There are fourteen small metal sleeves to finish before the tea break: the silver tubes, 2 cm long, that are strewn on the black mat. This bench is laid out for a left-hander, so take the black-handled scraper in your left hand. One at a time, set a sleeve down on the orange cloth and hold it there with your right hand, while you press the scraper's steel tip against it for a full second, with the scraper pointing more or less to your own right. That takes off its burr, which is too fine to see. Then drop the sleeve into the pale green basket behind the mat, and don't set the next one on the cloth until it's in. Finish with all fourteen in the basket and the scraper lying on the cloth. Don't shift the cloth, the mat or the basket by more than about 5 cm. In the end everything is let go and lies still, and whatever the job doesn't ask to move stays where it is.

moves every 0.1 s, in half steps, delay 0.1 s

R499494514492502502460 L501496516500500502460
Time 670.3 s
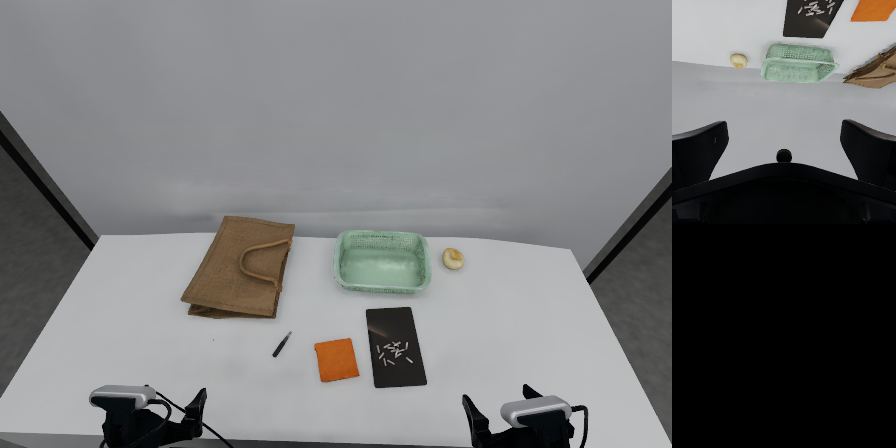C547 R564663300487550586401500486100 L424667304508553584400505507100

R497486528484502507460 L499494532498500504460
R491480570466506512460 L501492574498502508460
R487474607455508516460 L503492608497502512467
R480490635451512514462 L506504634499506516481
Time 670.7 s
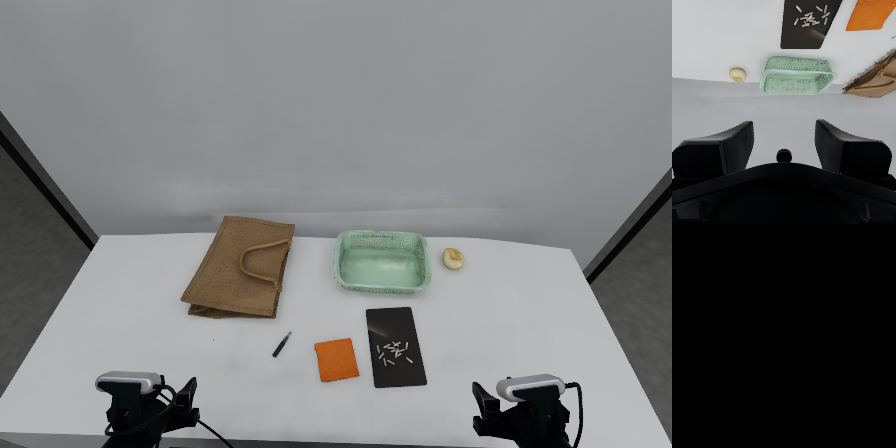C547 R564662306487561578401494488045 L425666310507556583400503507048

R475508645453512512479 L509516642499508518493
R469536644456514510494 L516536639499512516500
R470552640460514504500 L520548635499514516500
R466572628462512502500 L528566625501516514500
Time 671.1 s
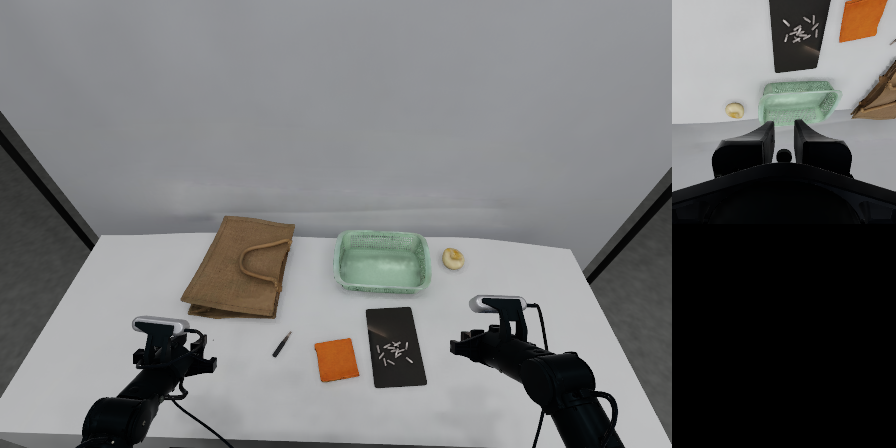C547 R559665329486581557401485497016 L426671333505559580401494511035

R463586618464512502500 L533580617501520514500
R463602606466512500500 L539594600498522510500
R464610598470510497500 L544604588498524506500
R464618586472510495500 L547614568498524502500
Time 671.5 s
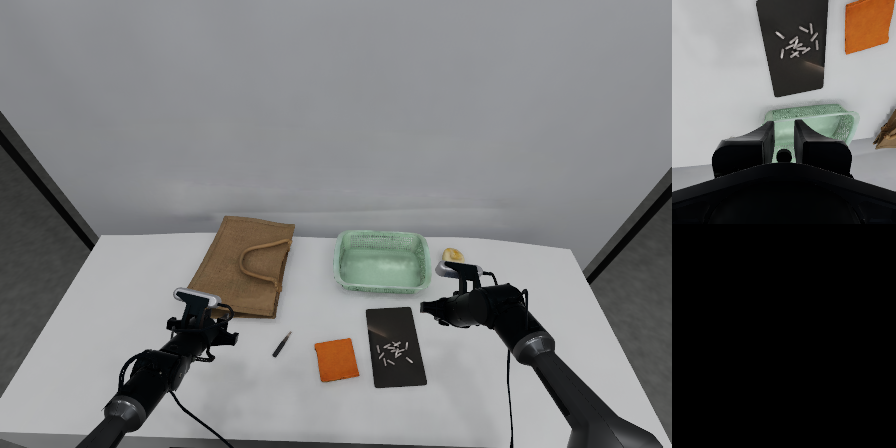C547 R553681347488593536402485508016 L430686352509563577403487522035

R465626576472508493500 L549620556498524502500
R467632560474508493500 L552624536498524498500
R468638550476508493500 L553628520496524494500
R472642537476508493500 L552628500496522490500
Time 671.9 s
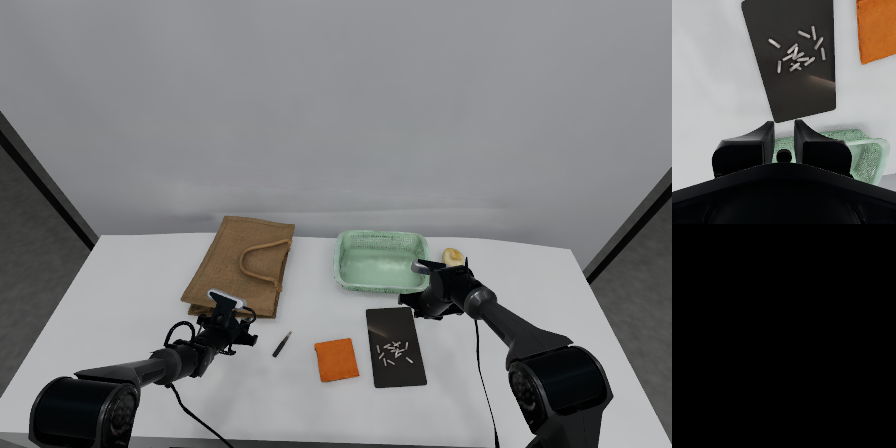C547 R547704358493598519402490515016 L437708360518567572407487535035

R473644529478508491500 L553628484495522488500
R479634519480506491500 L549614470495520486500
R482622511482506493500 L544600462497516484500
R488588507488504495500 L534568466499512486500
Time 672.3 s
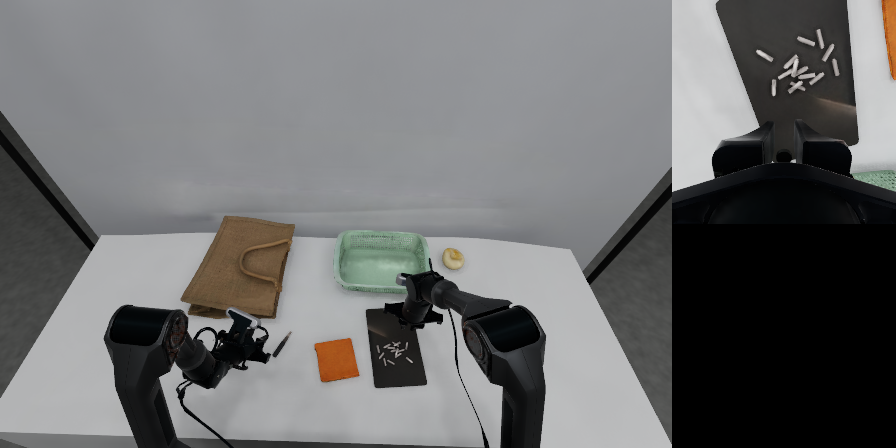C547 R543728361498600504402497521016 L445730357529569566410496544035

R494560502494502496500 L525544473500508490500
R496530504 L515520483500506494500
R498512506 L510508490
R498504506 L508502492
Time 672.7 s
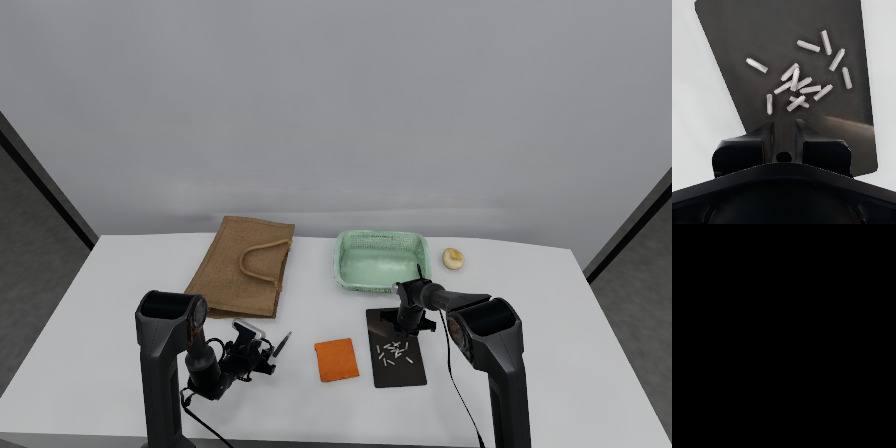C547 R542737361499600499403500523016 L448737355535568565412500547035

R498502504 L504502494
R500502504 L504502494
R500502504 L504502494
R500502504 L502500494
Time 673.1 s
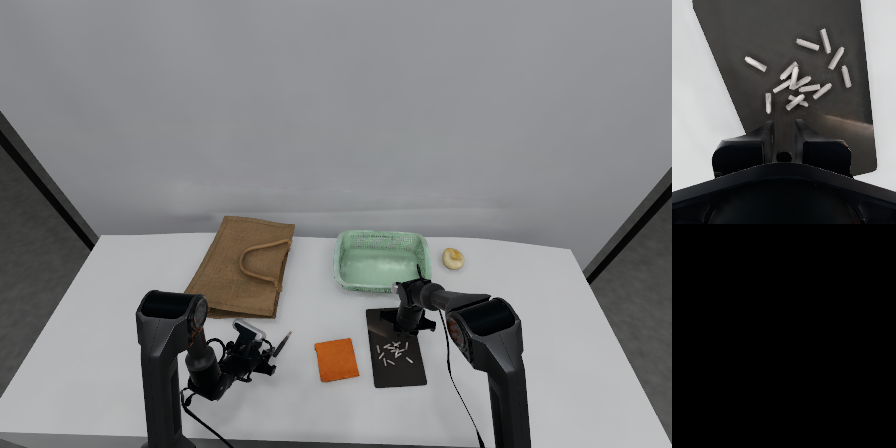C547 R542737361500600500403500522016 L448737354536567565412501548035

L502500494
hold
hold
hold
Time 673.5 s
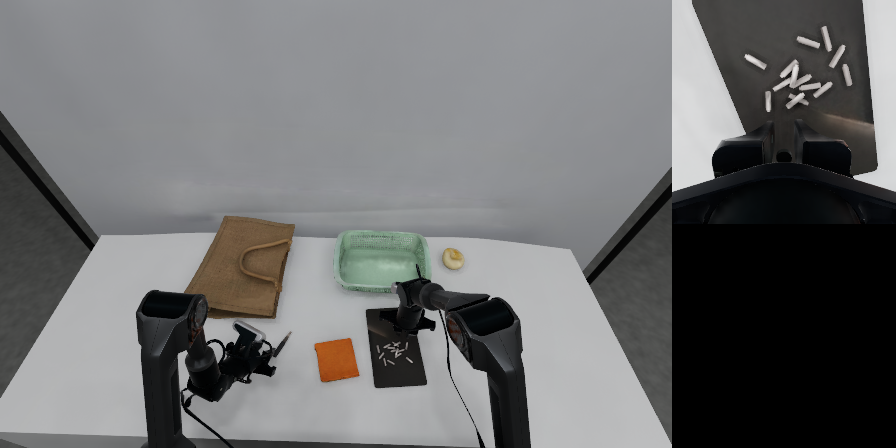C547 R542738362500600500402500522016 L448737354536567564412501548035

hold
R508510494 L516508501
R515520485498502498500 L534516504502502500500
R521528481 L536526506
R525532475 L527530513504500498500
R521528481 L513524517
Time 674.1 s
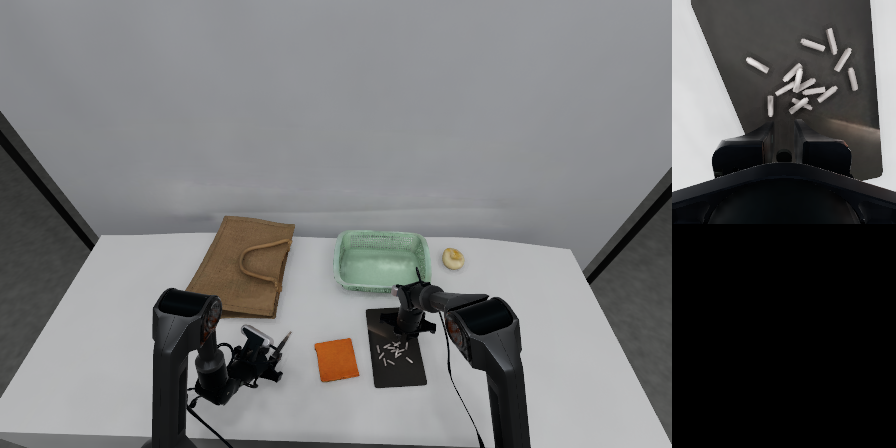C547 R543740360500600500402500522016 L453741351538568562414501551035

R518524489 L505520518
R512520493 L501514518
R510516494 L501510516
R510512494 L499504516
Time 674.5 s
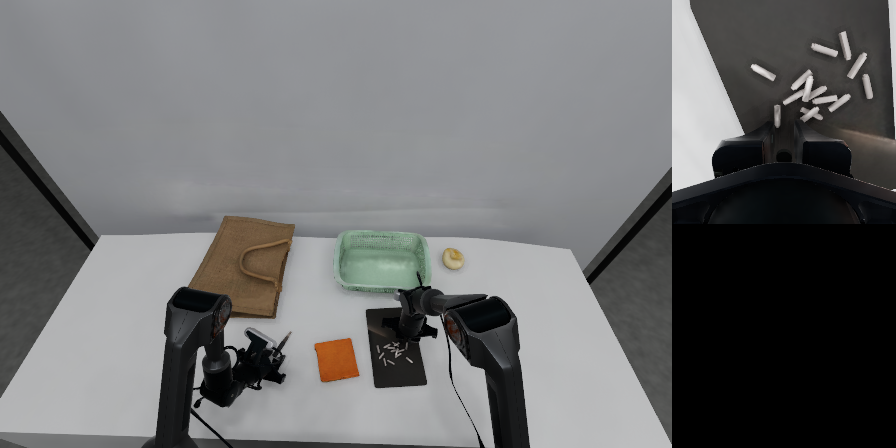C547 R544744359500600500403500523016 L455745352539568563414502551035

R510508492 L499502514
R510506492 L499502512
R510506492 L498502510
R510506492 L496502510
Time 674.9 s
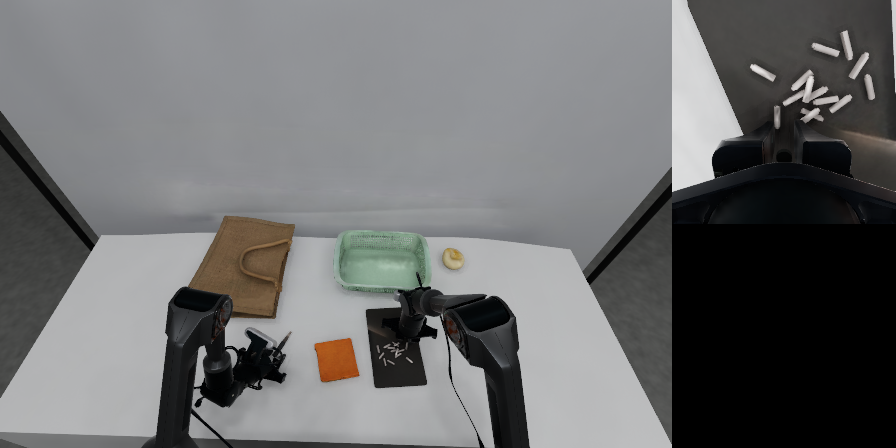C547 R544744360500600500403500523016 L455745353539567563414502551035

R510504494 L498502508
R508504494 L498502504
R506502496
hold
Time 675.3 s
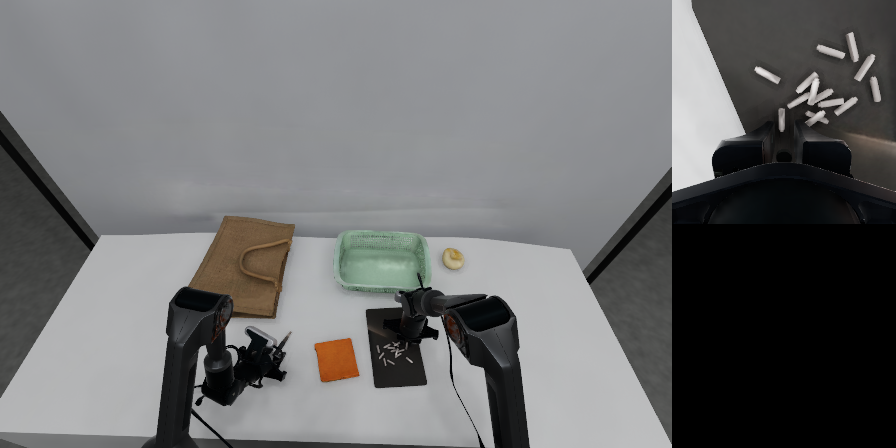C547 R545745359501600499403501523016 L455745354538566564414501550035

hold
hold
hold
R500498500498502502485 L500500498500500502466
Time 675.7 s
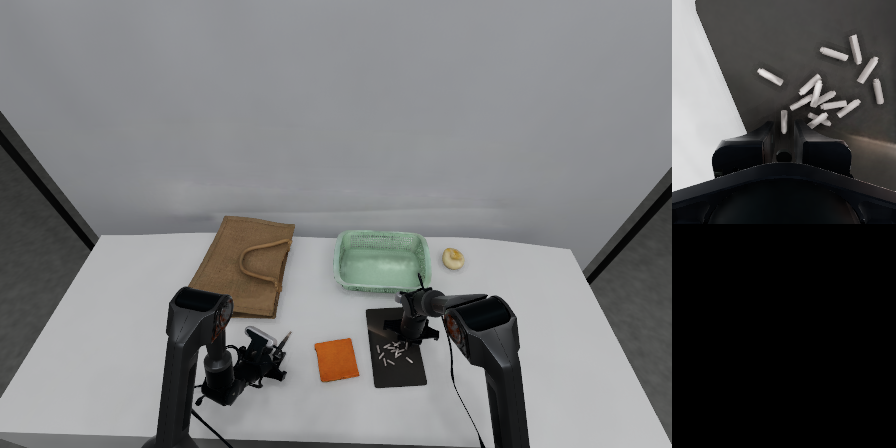C547 R545745358501600499403501523016 L455745354538566564414501550035

R500496500498502502485 L500500498500500502466
L500500498498500500481
R498496500 L500500500500500500489
R496496502 L500500500500500500489
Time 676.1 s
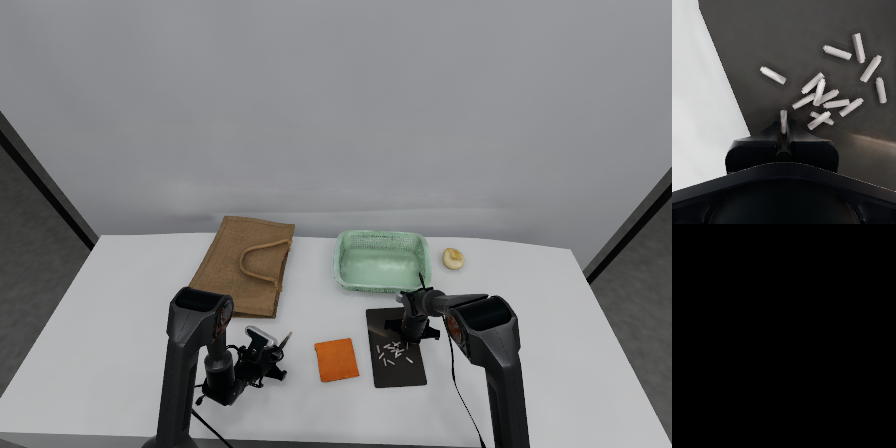C547 R546745359501600499403501522004 L455745354538566565413501550012

R496496502 L500498498500500500489
R496498502
R498498502
hold
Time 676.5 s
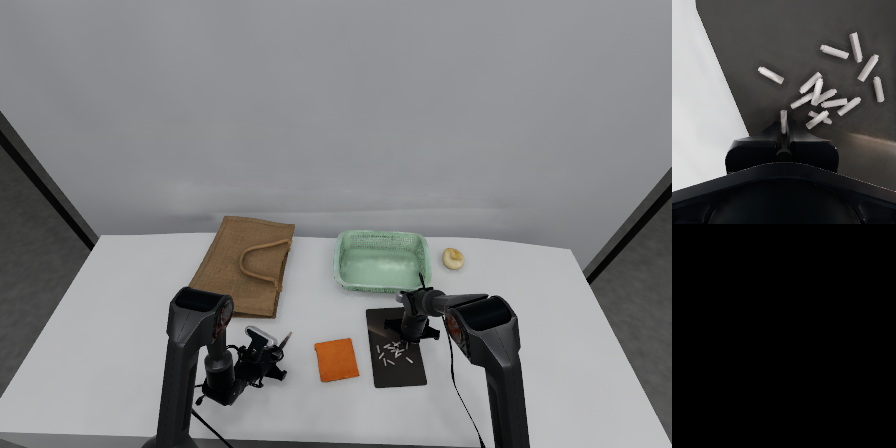C547 R545745359500600499403500523004 L455745354538566565413501550012

hold
hold
R498486500 L500480498498504502490
R496472498 L502462498498508504490
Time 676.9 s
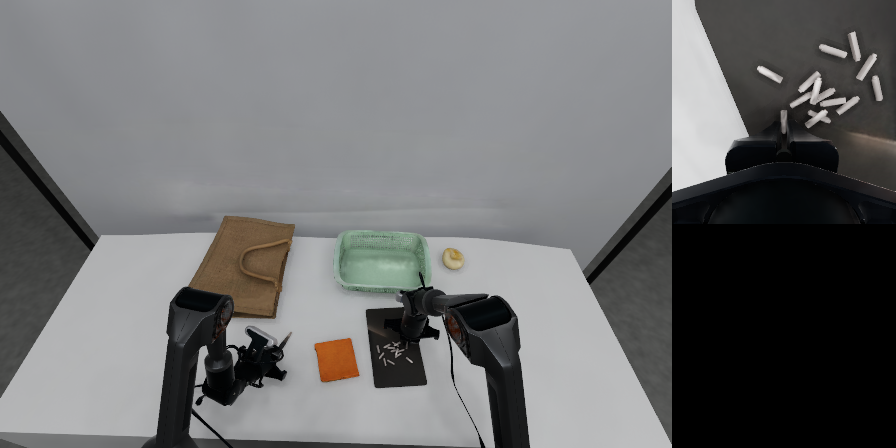C547 R545745359500600499403500523004 L455745354538567564413500550012

R470462493502508498498 L516446489494528510490
R442456493504516498498 L531440481493550516490
R397464485506534498498 L545456470491564518490
R369472478506548498498 L550472466491570518490
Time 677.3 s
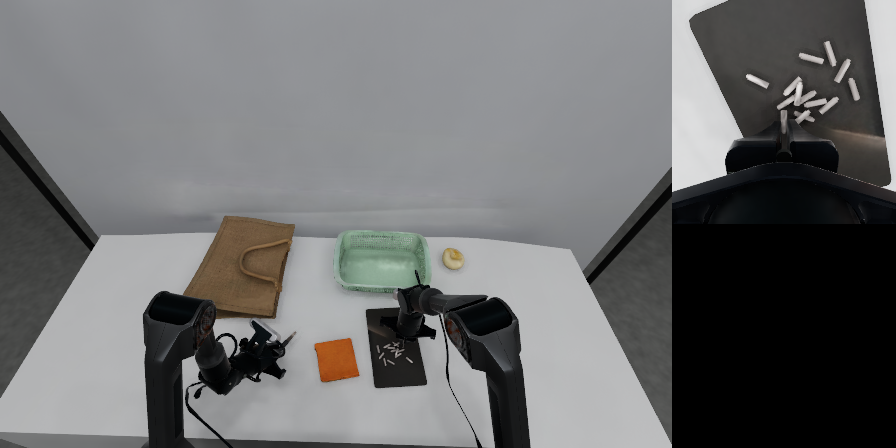C547 R540740358500600498405501530004 L458737352544572554424498565012

R351484473508560498498 L555484471495572514490
R346492469508564498498 L555490473497572512490
R362506468504556498498 L559494475496572506490
R380514469502546496498 L567496473498574504490
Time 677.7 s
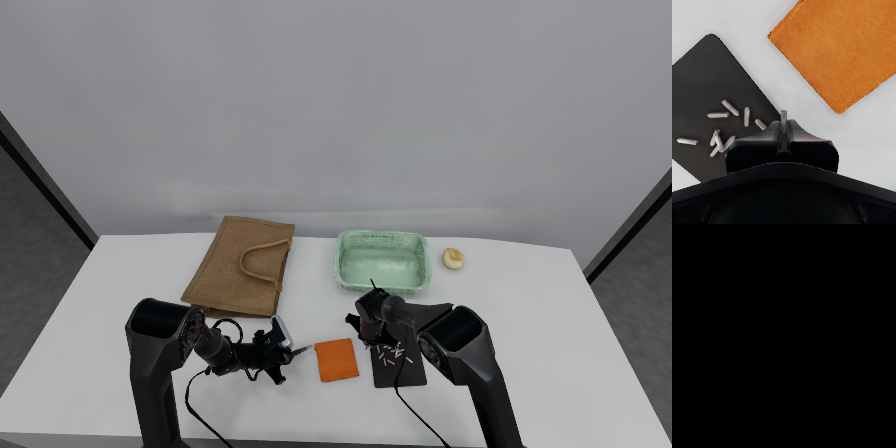C547 R515737354501600502418500557004 L466735347554579530456496590012

R417524476502526496498 L561500479498560500490
R445530481502514496498 L551508482498546498490
R469528487502506496498 L537510488496528498490
R480524491 L530506493498518496490
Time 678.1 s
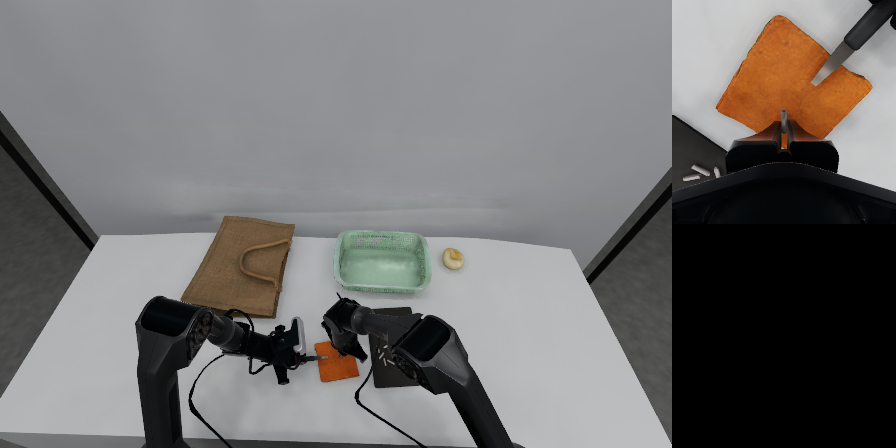C547 R500741350502600502428500569004 L475736344559580512486496599012

R488514495 L522500495498510494490
R494506498 L516498495498506494490
R496502498 L514496497498504494490
L512494497498504494490
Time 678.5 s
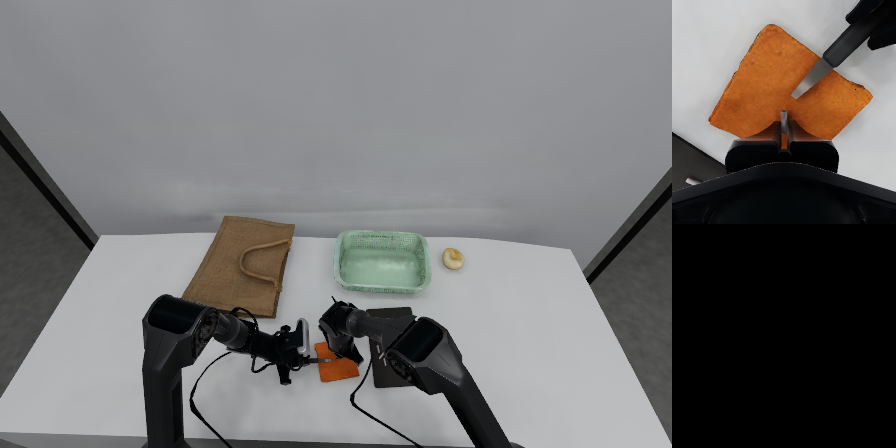C547 R499743350503600502429500570004 L476737344559581508491496600012

R500502496 L512494497498504494490
R500502496 L512494497498502494490
R500502496 L510496498498502494490
R502502498 L506498498
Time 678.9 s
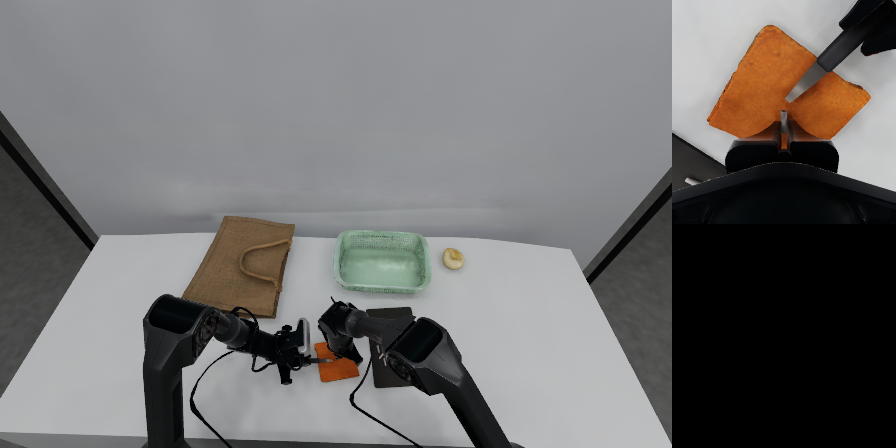C547 R498743350503600503429500570004 L477737344560580507492497600012

hold
hold
hold
hold
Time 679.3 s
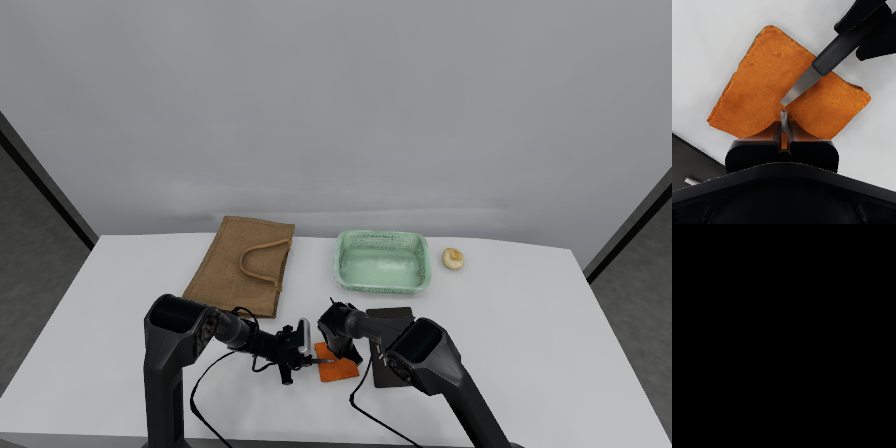C547 R498743350504600503428500570004 L478737343561579506493497600012

R502506498 L502502504
R502512498 L506504508502502500490
R500514500 L511508512
R500512500 L515512511
R498506502 L512514509
R496502504 L510512508500502500490
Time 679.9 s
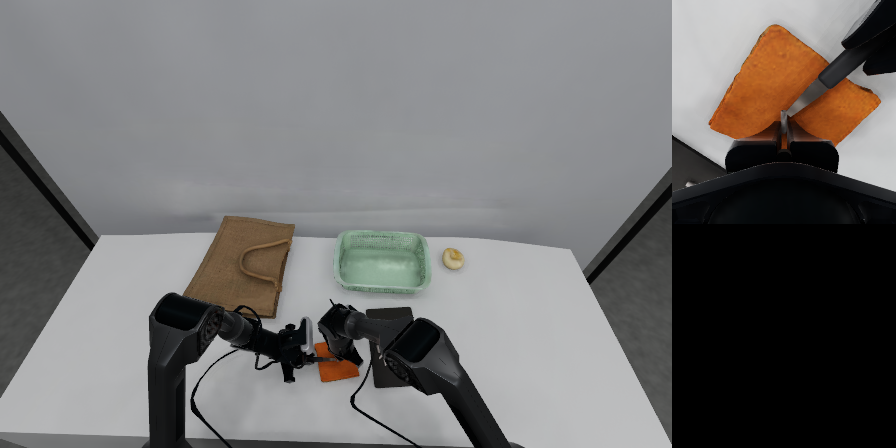C547 R499745349505600502429502570004 L480738345561579506494497600012

R496502504 L506506506
R496502502 L504502504
R496502504
R498502502
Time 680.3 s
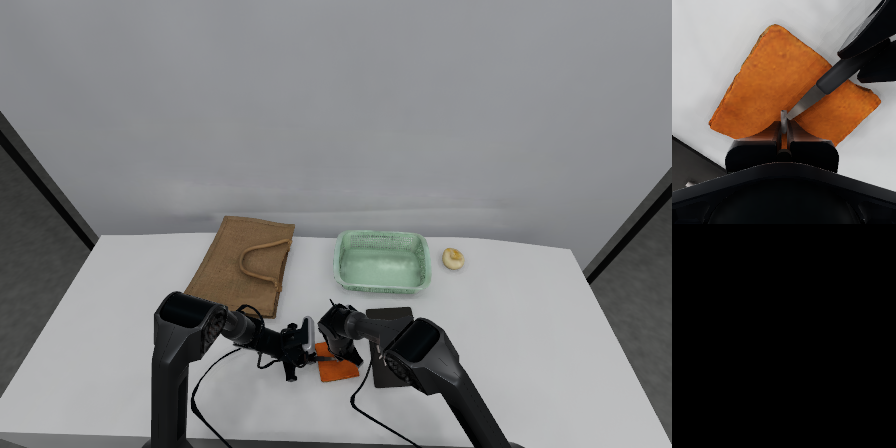C547 R499745349505600502429502570004 L480739346561579506494497600012

hold
hold
hold
hold
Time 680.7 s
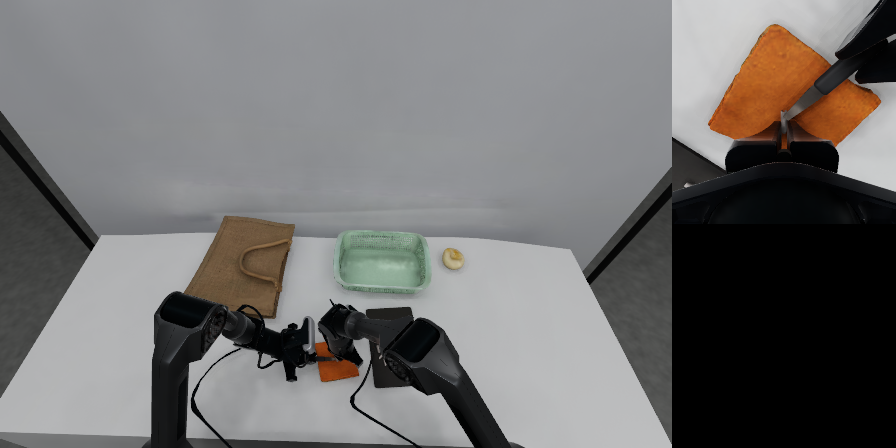C547 R499745349505600503429501570004 L481739346561579506495497600012

hold
L500500500
L502502498
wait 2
L500506500
L500510500498500502490
L500512500
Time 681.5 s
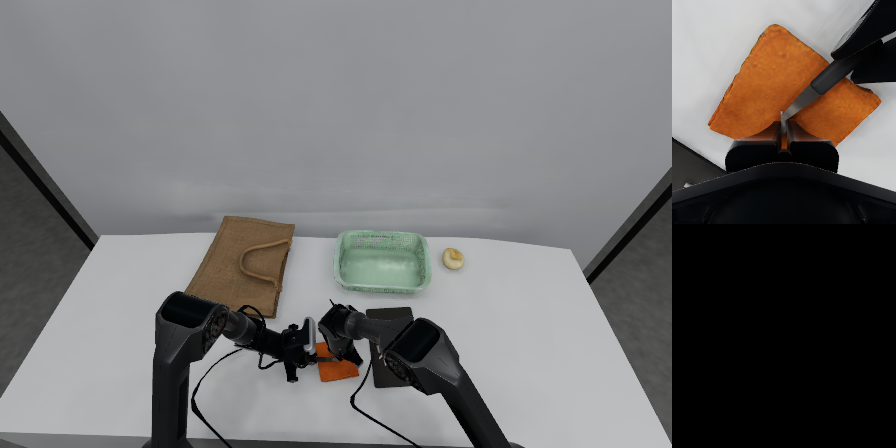C547 R499745349504600503429501570004 L481740345561579505494498600013

L500510502
L498510502
L498510500
L496510500
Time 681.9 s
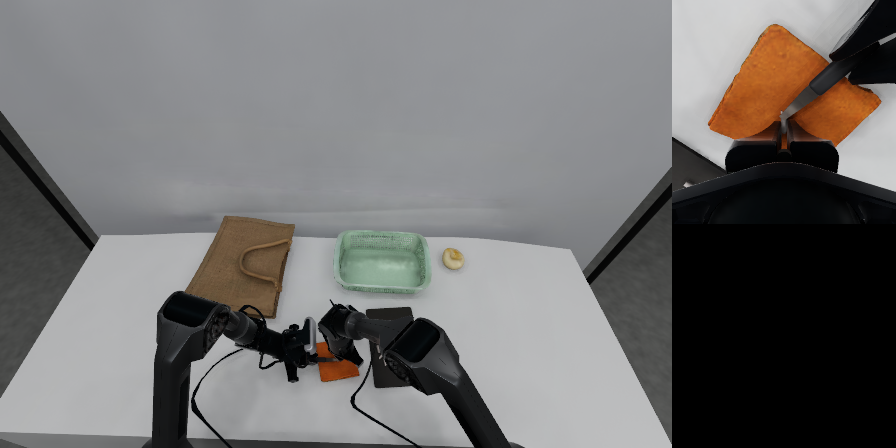C547 R499745349505600503428501570004 L481740346562578505495498600013

L496508500
L496508500
L496508500
L496508500
L496506500
L496506498
L496506498
L496506498
L496506500
L496506498
L496506498
L496506498
L496506500
L496506500
L496506498
L496506498
L496506498
L496506498
R498492500 L494488496502500502490
R500486500 L492470494506500500490
R506474508 L485470489504498500490
R515462515 L483472485
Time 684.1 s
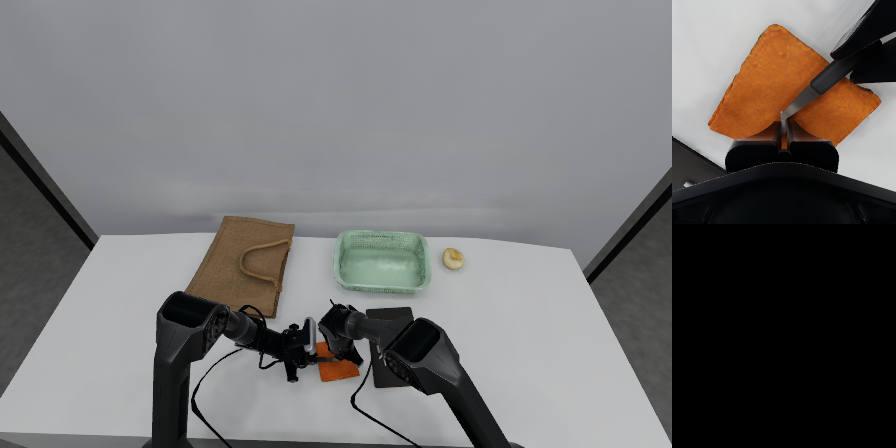C547 R499745349505600503428501570004 L481739345561579506495497600013

R530442553504490502498 L488480491
R548428586506482502498 L492484496
R558416625514466503498 L494484500
R559408645520452503498 L494484500
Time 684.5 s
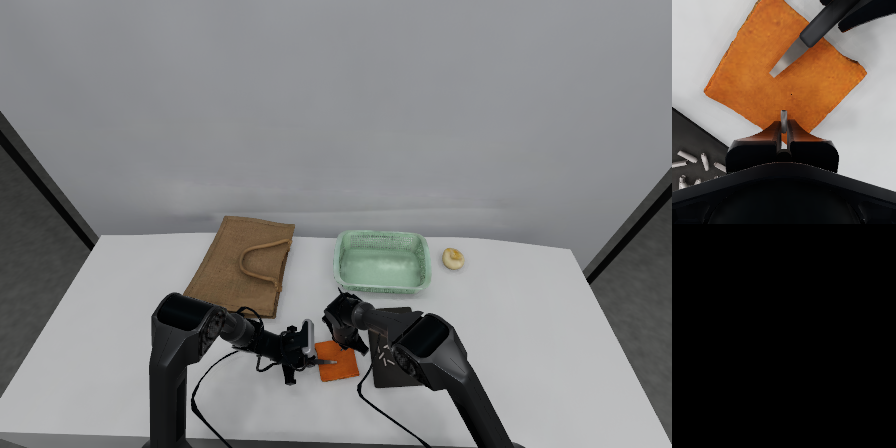C547 R503739358502600505424498565004 L480738344561579505495497600013

R557408656526440501498 L496484500
R557412658528432499498 L498488500
R561430659530432497498 L500492500
R567452657530432493498 L502494498
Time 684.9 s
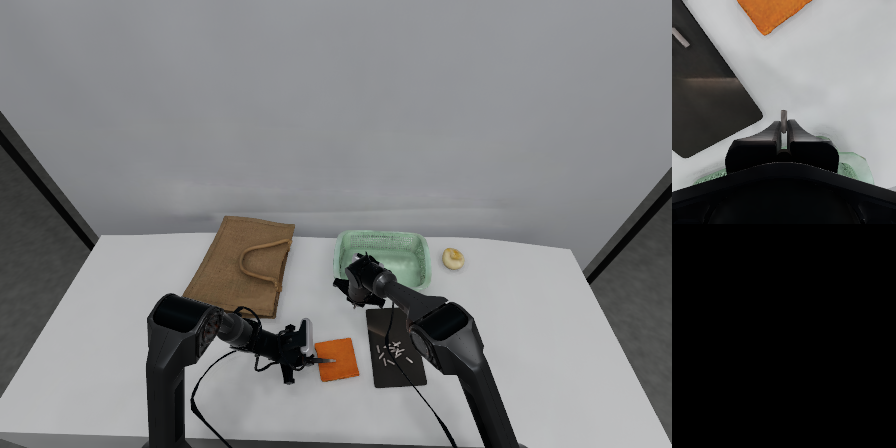C547 R511725384496598520408488537004 L479737344561579507494496600013

R565490643526442491498 L502496498
R562516629522448489498
R544546594516462491498
R533564565512472493498
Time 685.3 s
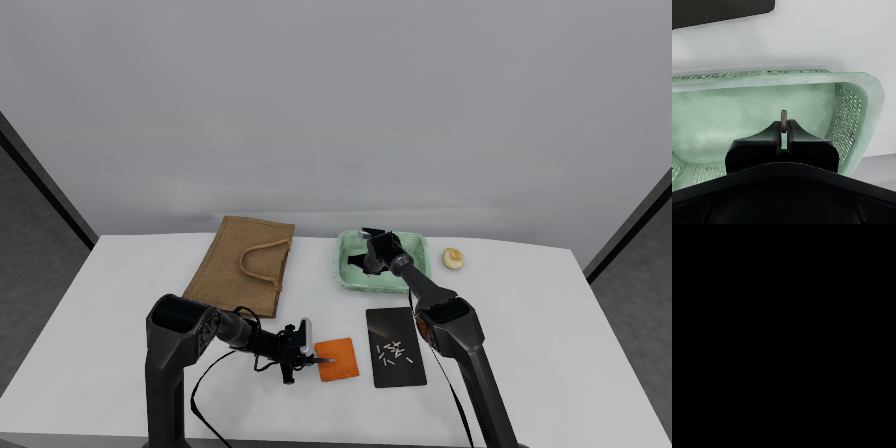C547 R521726408490594532401488505004 L479736344562578507494496600013

R518556535506484496498
R507538526506492500498
R505508520506496500498
R505488518506498502498
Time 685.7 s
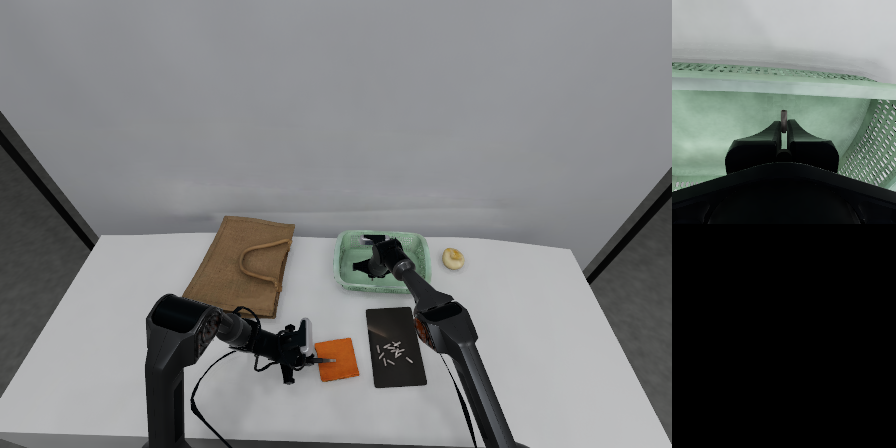C547 R523738412490594531401491496004 L479736344562578507494496600013

R505480516506500502498
R507480516506500502498
R507480514
R507480514
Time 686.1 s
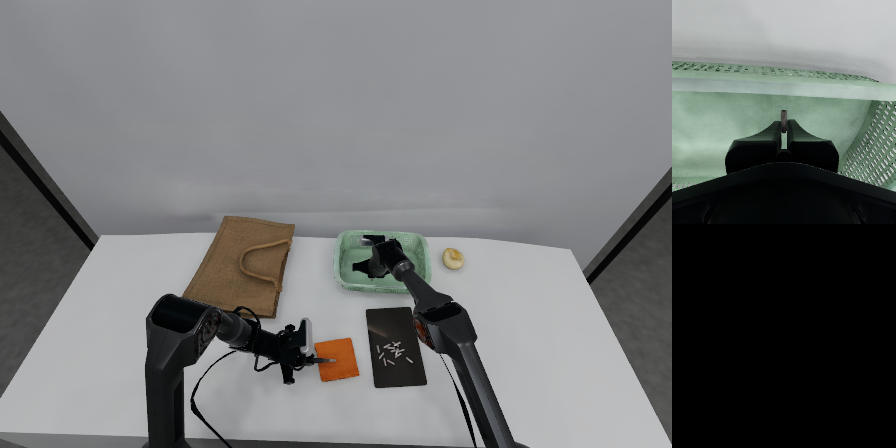C547 R523738412489594532401490496004 L479736344562578507494496600013

R505482512
R502484510
R500488506
R498490502
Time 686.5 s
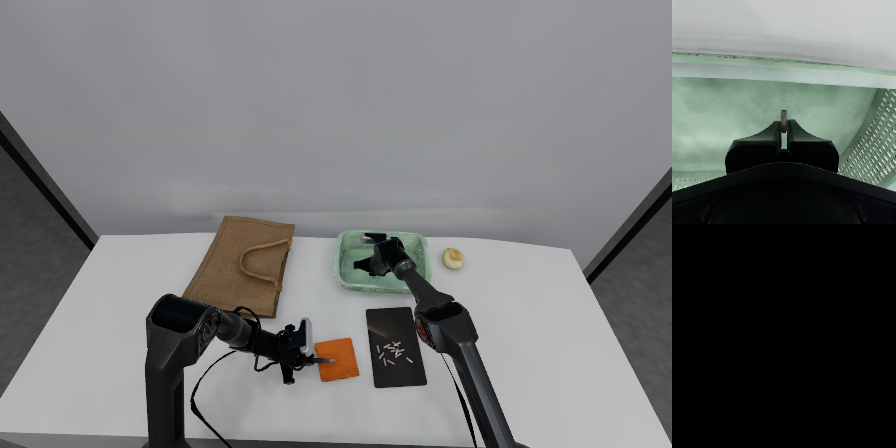C547 R524737414489594534401490496004 L479736344562578507494496600013

R498494500
R500496500
hold
hold
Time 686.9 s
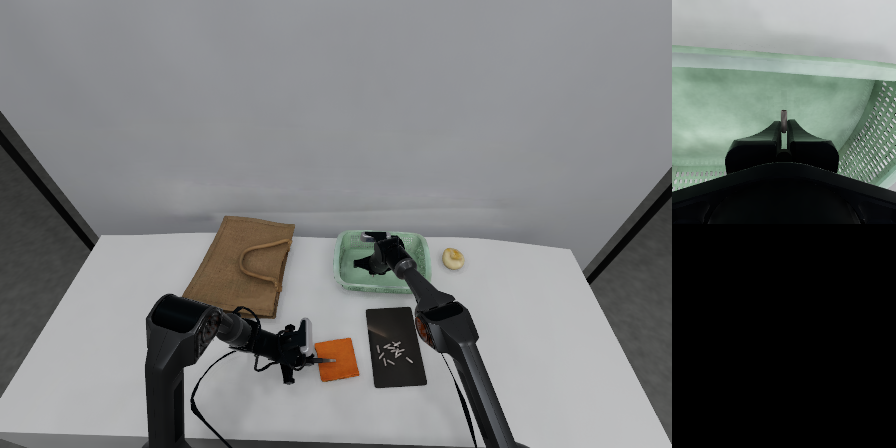C547 R524736414489593534401490496004 L479736344562578507494496600013

hold
hold
R500502498500500498514
R500502498500500498513
R500502498500500500508
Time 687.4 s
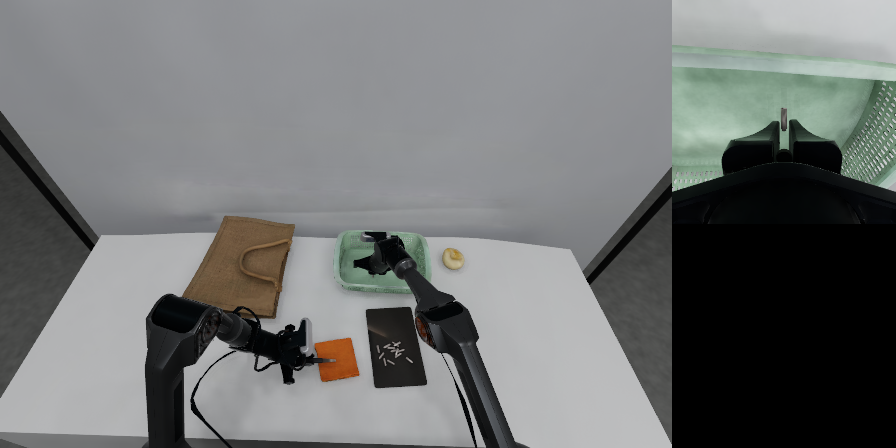C547 R524736414489593534401490496011 L479736344562578507494496600013

hold
hold
hold
R500484498
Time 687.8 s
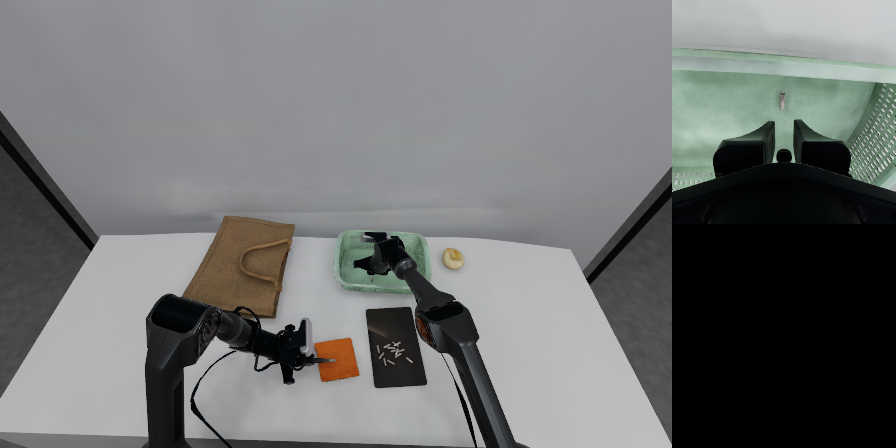C547 R524736414489593534401490496015 L479736344562578507494496600013

R500470496
R505444478496494496500
R510426457494488492500
R522438421487476487500
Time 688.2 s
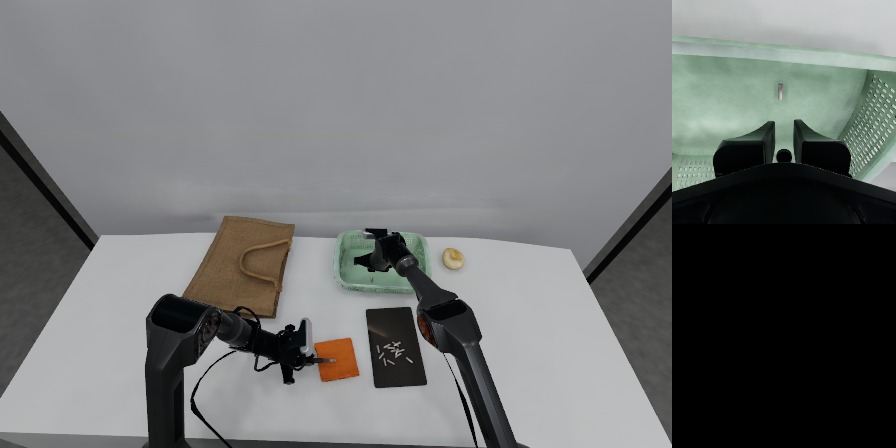C547 R524730413489593535401490494015 L479736344562578507494496600013

R529454393485468483500
R536488368483458479500
R537508356481450479500
R539524352479444479500
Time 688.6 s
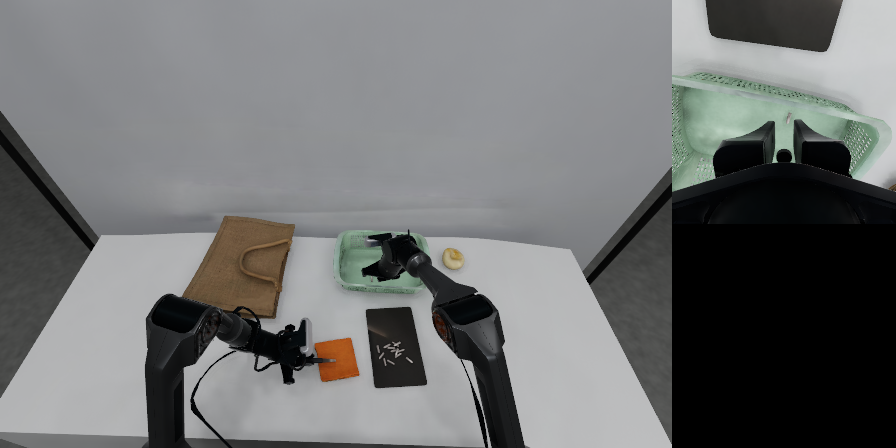C547 R530722395492597525403498477015 L479736344562578507494496600013

R539532352479442479500
R537538352479442483500
R535544354479442485500
R532550366481448489500
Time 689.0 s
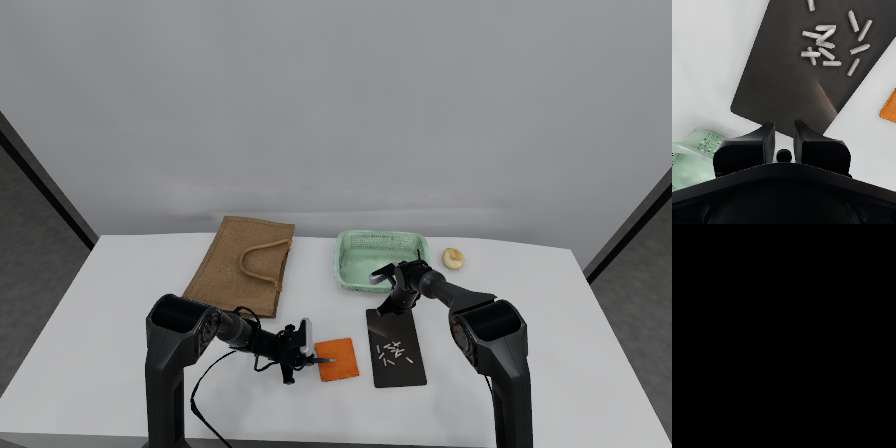C547 R538726369498599510415503448015 L479736344562578507494496600013

R528556379484456491500
R520556413488470495500
R511552441492478496500
R505542470496488498500
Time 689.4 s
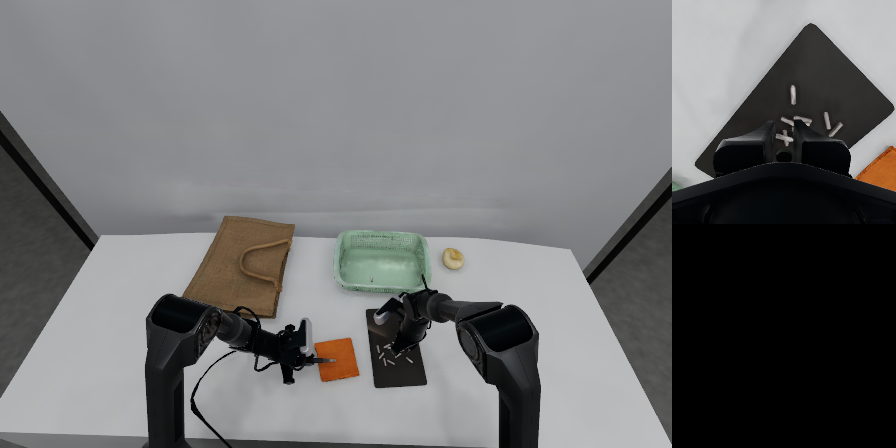C547 R544734351501600501429502430015 L479736344562578507494496600013

R501538482496492500500
R501528486494496500500
R499520486494498498500
R499516486494498498500
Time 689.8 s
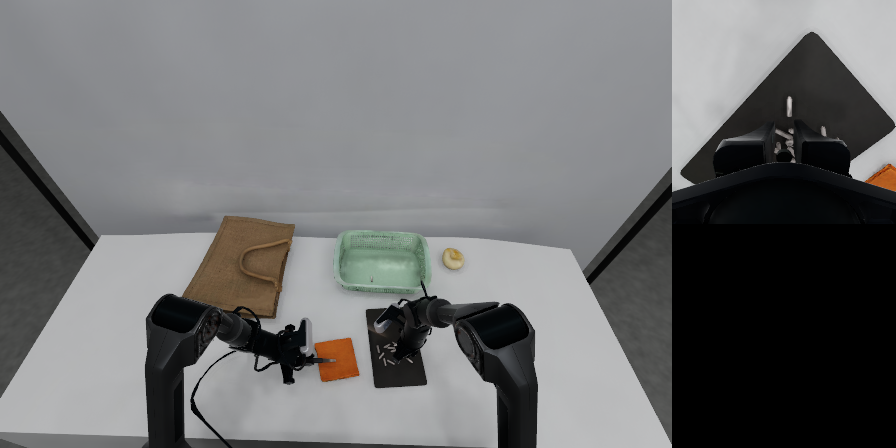C547 R544737349500600502432502427015 L479736344562578507494496600013

R501514488
R501514488
R501514488
R502510490
R500506494
